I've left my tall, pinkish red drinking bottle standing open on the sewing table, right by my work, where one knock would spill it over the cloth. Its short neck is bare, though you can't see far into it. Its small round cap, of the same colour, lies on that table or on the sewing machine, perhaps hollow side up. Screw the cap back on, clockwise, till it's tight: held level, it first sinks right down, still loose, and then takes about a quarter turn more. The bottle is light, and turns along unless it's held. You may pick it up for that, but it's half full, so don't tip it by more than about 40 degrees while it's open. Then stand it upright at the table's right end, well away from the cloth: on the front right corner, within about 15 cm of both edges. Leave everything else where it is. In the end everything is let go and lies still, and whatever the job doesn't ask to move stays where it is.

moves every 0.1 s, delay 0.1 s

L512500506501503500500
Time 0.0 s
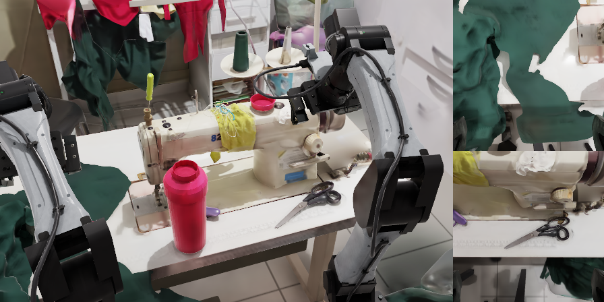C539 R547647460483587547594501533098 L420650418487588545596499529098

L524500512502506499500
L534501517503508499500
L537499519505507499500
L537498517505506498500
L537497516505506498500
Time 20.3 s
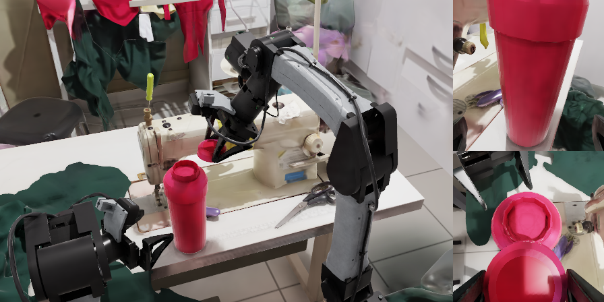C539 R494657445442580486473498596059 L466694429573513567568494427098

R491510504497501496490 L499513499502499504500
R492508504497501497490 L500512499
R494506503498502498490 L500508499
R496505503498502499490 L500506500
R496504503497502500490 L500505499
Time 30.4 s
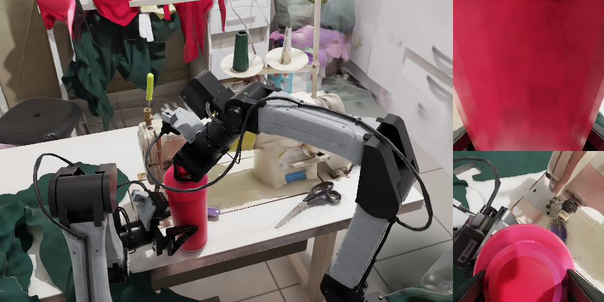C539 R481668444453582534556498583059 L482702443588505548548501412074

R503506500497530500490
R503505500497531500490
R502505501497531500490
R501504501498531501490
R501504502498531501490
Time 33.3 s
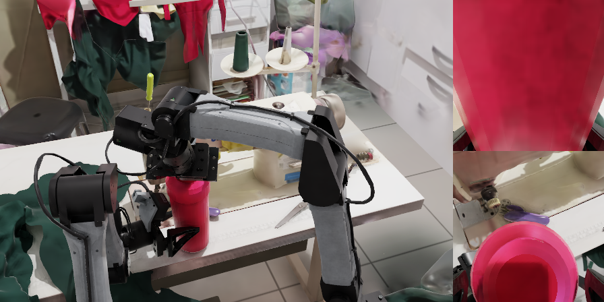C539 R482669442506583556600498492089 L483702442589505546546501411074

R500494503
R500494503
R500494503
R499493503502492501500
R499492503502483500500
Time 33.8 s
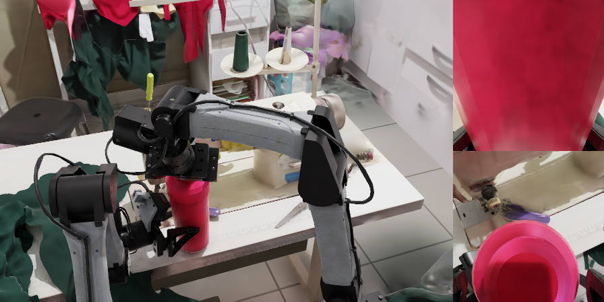C539 R481669443505583556600500491089 L483702442589505546546501411074

R502492501501476499500
R507490499500472498500
R507491498500470498500
R509493499499469496500
R508496499499468495500
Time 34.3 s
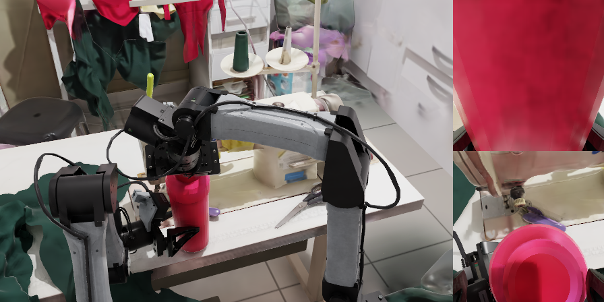C539 R480667443487581557598502519090 L482702442589505546546501411074

R507497498499468496500
R506498497500467496500
R505497496500467497500
R505498495500467497500
R504499495500467498500
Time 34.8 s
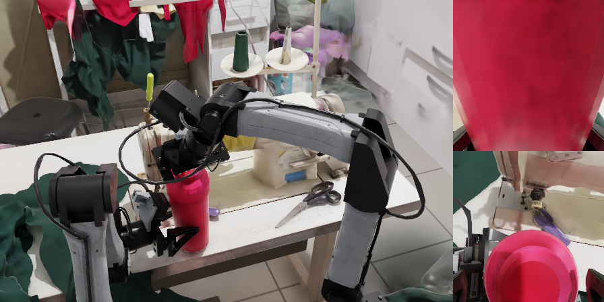C539 R480665443469582548584500555090 L482702442589505546546501411074

R503499494500466499500
R502499494500466500500
R502499493500466500500
R501499492500466501500
R500499491500465501500
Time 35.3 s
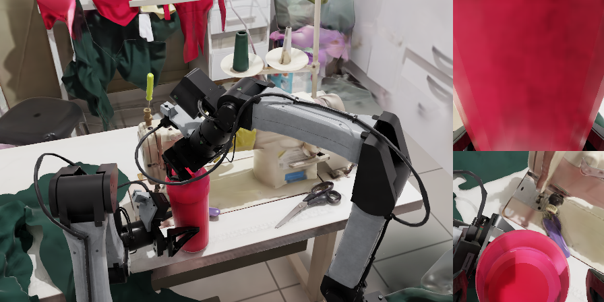C539 R481666444457583535562499578090 L482702442589505546546501411074

R500499491500465502500
R500499491500465502500
R499500491500465503500
R496500493500465503500
R495498494501465504500
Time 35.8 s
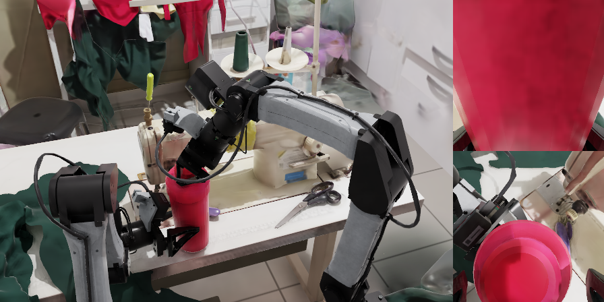C539 R483667443449585516530500595090 L482702442589505546546501411074

R494496495501465505500
R495495495501466506500
R494495496501466507500
R494496497501466507500
R494494498502474508484
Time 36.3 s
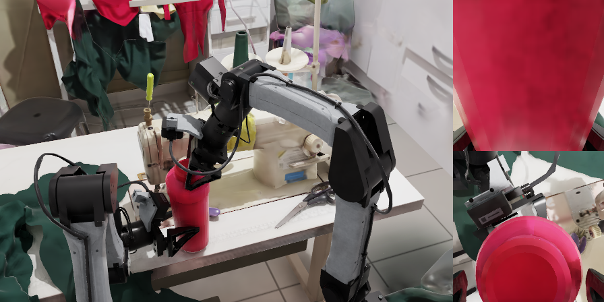C539 R483669442449586493493504600090 L482702442589505546546501411074

R494493498503483508484
R497491497502490507492
R497492496500493506500
R497493496499495506500
R497493497499496506500
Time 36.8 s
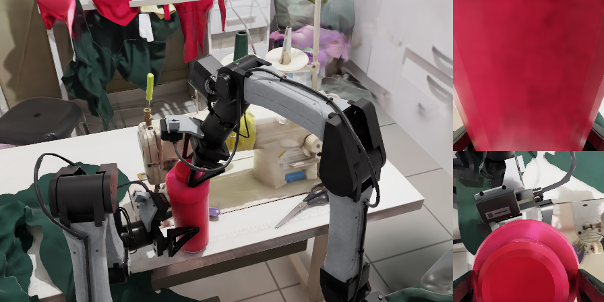C539 R482669442449585487477501597075 L482702442589505546546501411074

R497494497499497505500
R498495498499498503460
R499497498499499502460
R499498497499500501460
R499498497499500501460
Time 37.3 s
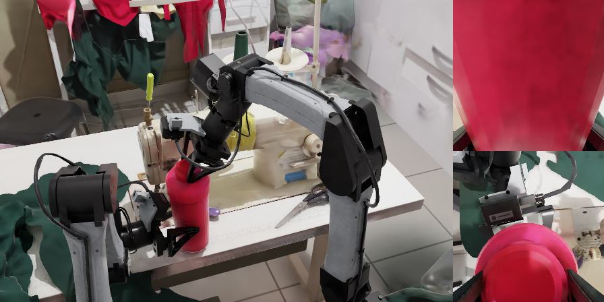C539 R481668442446583485474500597058 L482702442589505546546501411074

R499498497499500501460
R499499498499509501490
R499500498499517501490
R501501499499525500490
R501502500498530499490
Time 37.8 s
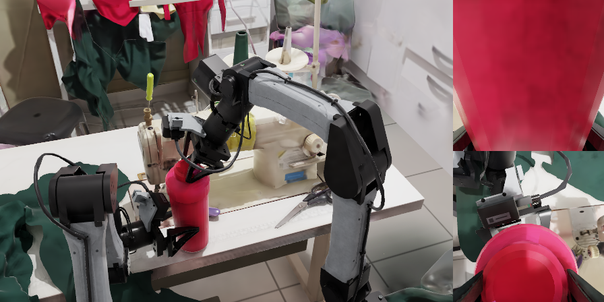C539 R481668442444582490482500598058 L482702442588505546546502411074

R501503500498532498490
R502504501498533498490
R502504501498534498490
R503504503497536498490
R500500500500500500490 L499501504499497500490
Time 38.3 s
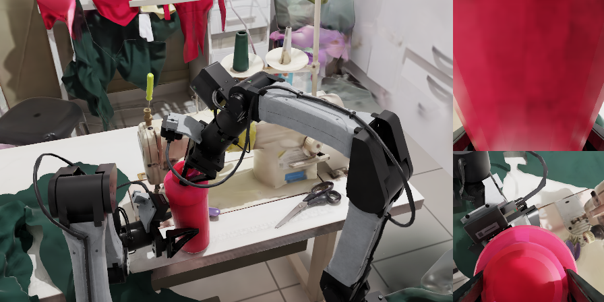C539 R480668440442581507508498600058 L483702441590504543543502410074

R500500500500500500490 L497501507499495500490
L497501508499494500490
L497501506499495500490
L497501506499495500490
R503500503499501499490 L497501506499496500490
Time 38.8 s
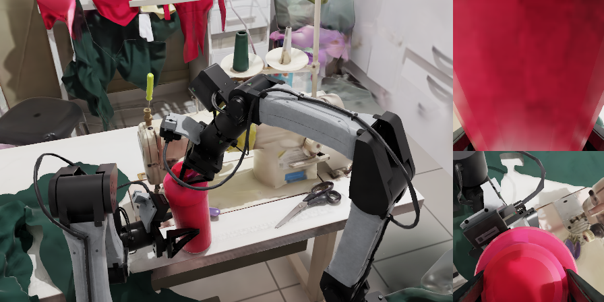C539 R480668440442581508511497599058 L483702441590504543543502410074

R506500508497501497490 L497501505499496500490
R505500507497501497490 L497501505499496500525
R503499505 L497501505499496500525
R503500503 L498501503500498500520
R503500505
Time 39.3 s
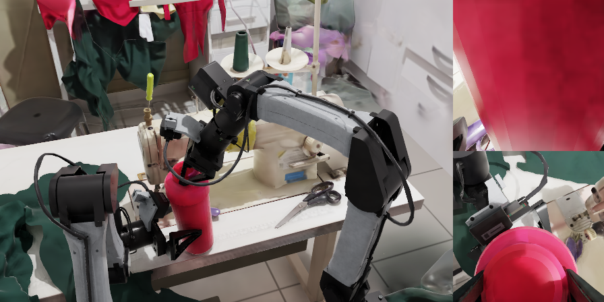C539 R480668441443582506509500600058 L482702443588505547547501412098

R502500504 L501501498
R502500504 L501501498
R502495504 L492493493498498501500
R502490503 L484486488495495501500
R501482502 L473470481499491503500
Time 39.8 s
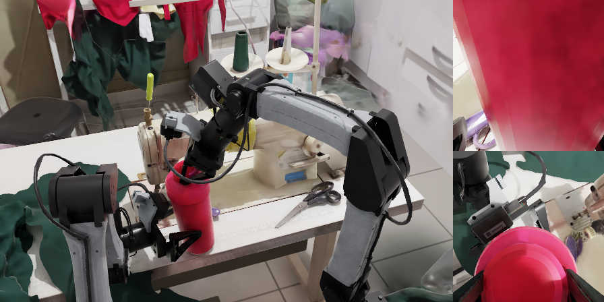C539 R481667441444583505510501600058 L481704442587508548549495413098

R500476502 L466458479505489505500
R500473503 L467456473506489506500
R499472504503501501490 L470458468506491506500
R498481505503501501490 L484470476508496505500
R498491505503502501490 L496480486510501504500
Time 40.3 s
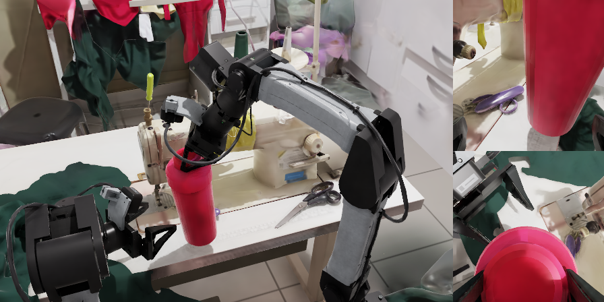C539 R482657439444583503509502600058 L467691433574515565567492426098

R499500505 L504495491504505501500
R499502505 L504498492502505500500
R499502505 L504496492502505499500
R500502505 L505495493503505499500
R500502505 L505495494502505499500
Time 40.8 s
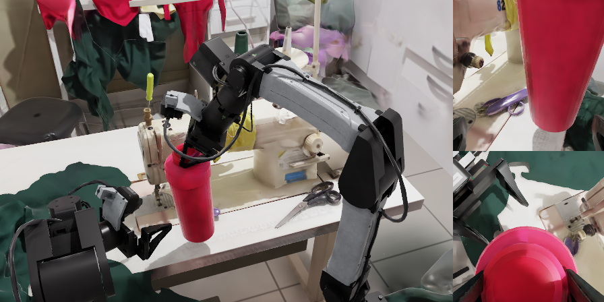C539 R481656440443582504510502600058 L466689432574514566567498426098

R500502504 L504497495501504499500
R501502503 L502497496
R501503503 L501498498
R501502502
R501502501
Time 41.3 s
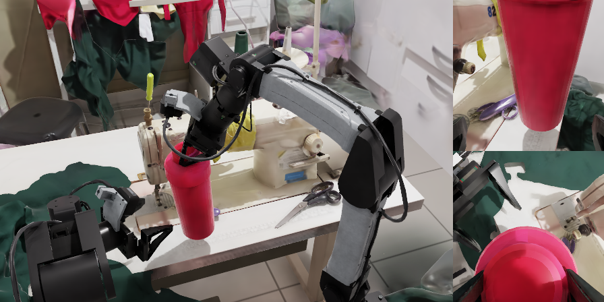C539 R481655441443582506511500599058 L467687430576513563564498423098

hold
hold
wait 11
R512500505500503502490
R524500510500507504490
R536496514501511506490
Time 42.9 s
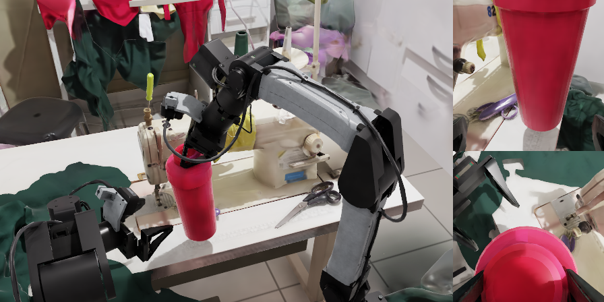C539 R483658442445583506513501599058 L467688430576513563564498423098

R541485513503512508490
R540481511504512509490
R539484510503512508490
R539489510502512506490
R539490510502512505490
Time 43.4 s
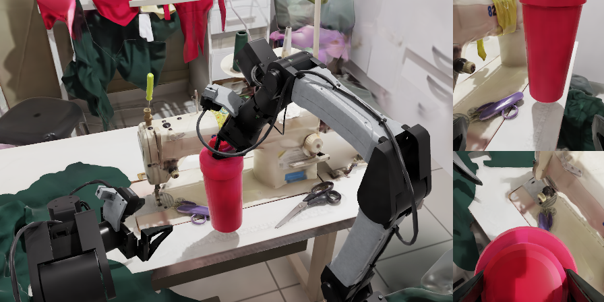C539 R502658450444580520535501593058 L467688430576513564564498423098

R539491510502512504490
R540490509503511503490
R540491508502511502490
R539491508503511502490
R539492508503511502490
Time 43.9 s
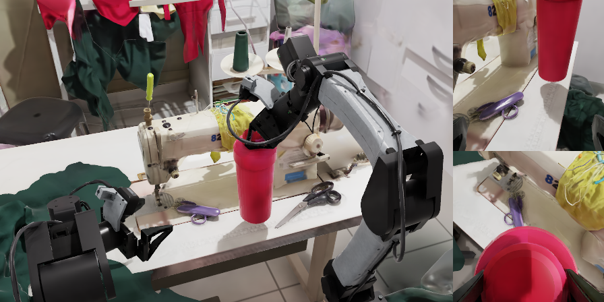C539 R518657456448580531553501585058 L467688430576513564564498423098

R539492507503510502490
R539493507503510502490
R538492508503510502490
R537492508503510502490
R536492508503510502490
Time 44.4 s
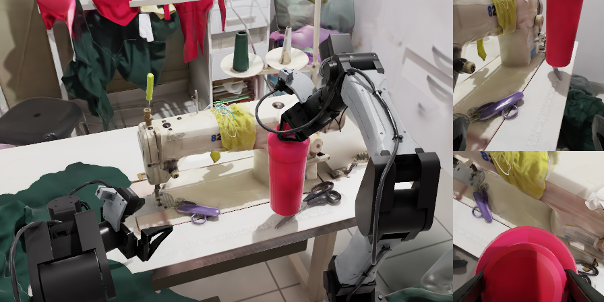C539 R536658462456580542570501571058 L467688430576513564564498423098

R537491509503510502490
R537492510503510501490
R537492513503511501490
R537490515504511501490
R537487516505511501490
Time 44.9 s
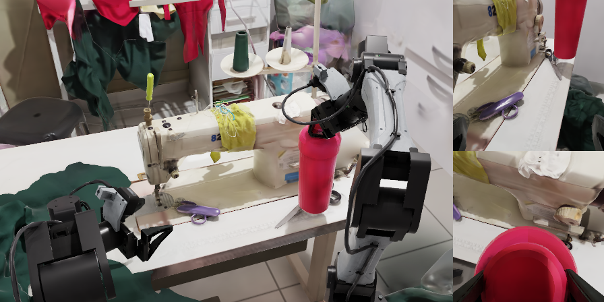C539 R554659466465580548583502556058 L467688430576513564564498423098

R538485518506511500490
R538484519506510500490
R538485519506510500490
R538486520506510500490
R538487520505510500490
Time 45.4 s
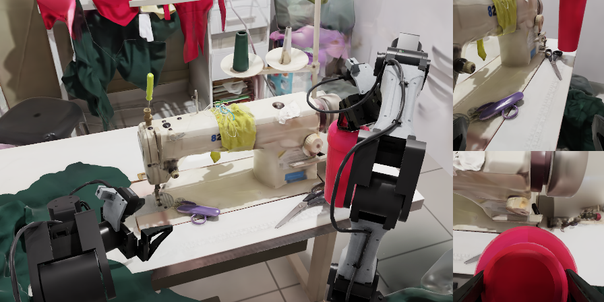C539 R571659472475580554592502539058 L467688430576513564564498423098

R539487521505510500490
R539489523505509499490
R539490524505508499490
R538491524504508499490
R539492524504508499490
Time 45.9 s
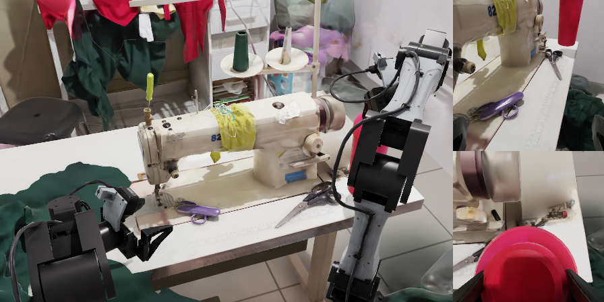C539 R587661481483580558596502527058 L467688430576513564564498423098

R537492524504507499490
R535491522504507499490
R528490518504505499490
R518495511504504499490
R510499506504502498490
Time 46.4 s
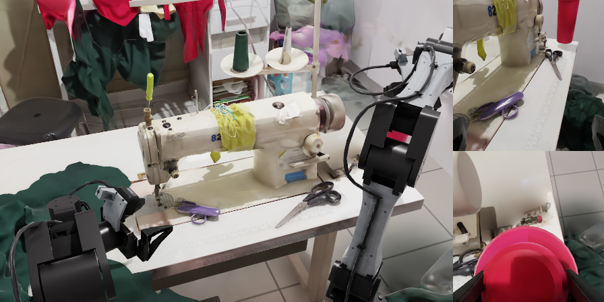C539 R599663489487580559598502519058 L467688430576513564564498423098

R505503503504502499490
R502509498
R501505496
R501499496
R502495497503501499490
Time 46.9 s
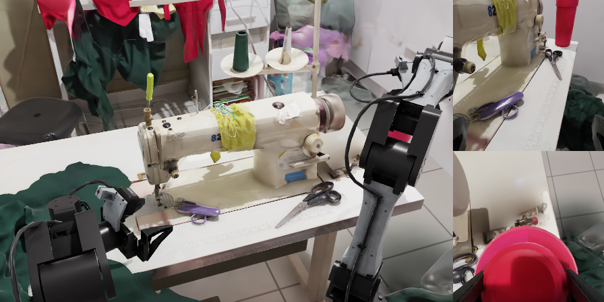C539 R601668490487579560598502518058 L466688430576513564564498423098

R501497496
R501500496
R501499496
R502499496
R502499497
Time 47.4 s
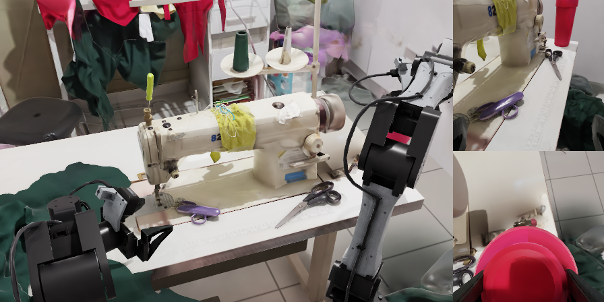C539 R601669490488578561598500518058 L466688430576513564564498423098

R502499497
R502499497
R502499497
R501499497
R501499498
R501499498
R501499498
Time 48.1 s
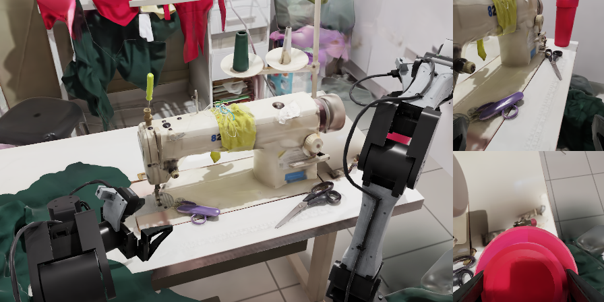C539 R601669490488578562598501518058 L466688430576513564564498423098

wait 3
R501499499500500499540
R501499499500500499540
R500499500500500499532
R499498501
R499498501
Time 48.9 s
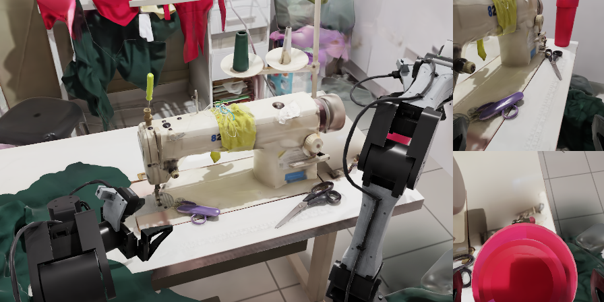C539 R602669489489578561599500517097 L466688430576513564564498423098

R498497501
R498497501
R499486500502500500500
R499475499
R501456494506500500500
R505441492511500500500
R505437485513499501500
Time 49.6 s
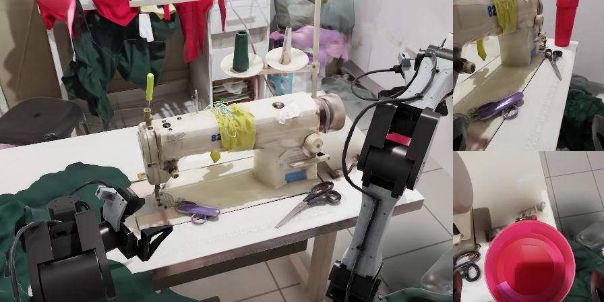C539 R601663487489578561599502516097 L466688430576513564564498423098

R503435484514498501500
R500453491512496500500
R498473499509496500500
R496489503504496501500
R498495504503497501500
